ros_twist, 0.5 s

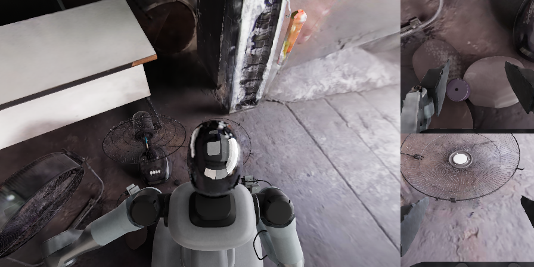R 286 -205 267, 79 13 -60, 15 -99 -3, 92. L 178 415 262, 39 46 -79, 59 -79 -17, 58. Camera -190 41 1591, 50 -1 -87, -1 -100 0

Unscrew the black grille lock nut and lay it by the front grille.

right_twist: {linear: {x: 0.000, y: 0.000, z: 0.000}, angular: {x: 0.00, y: 0.00, z: 0.00}}
right_gripper: {position: 0.092}
left_twist: {linear: {x: 0.081, y: -0.060, z: 0.094}, angular: {x: 0.49, y: -0.23, z: -0.45}}
left_gripper: {position: 0.058}
